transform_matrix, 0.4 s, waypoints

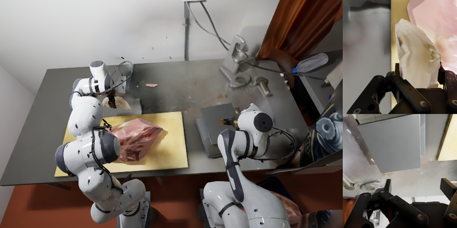R 354 -318 396, 48 1 -87, 2 100 2, 88. L 592 367 281, -3 2 -100, -100 -8 3, 62. Camera -90 0 1253, 51 0 -86, -5 -100 -3
right matrix: -0.874 0.023 0.484 0.354 0.031 1.000 0.007 -0.318 -0.484 0.021 -0.875 0.396; gripper: 0.088
left matrix: 0.079 -0.996 -0.030 0.592 -0.997 -0.079 0.023 0.367 -0.025 0.028 -0.999 0.281; gripper: 0.062

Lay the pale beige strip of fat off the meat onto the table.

left matrix: 0.056 -0.998 -0.021 0.641 -0.998 -0.056 0.012 0.368 -0.013 0.021 -1.000 0.257; gripper: 0.023
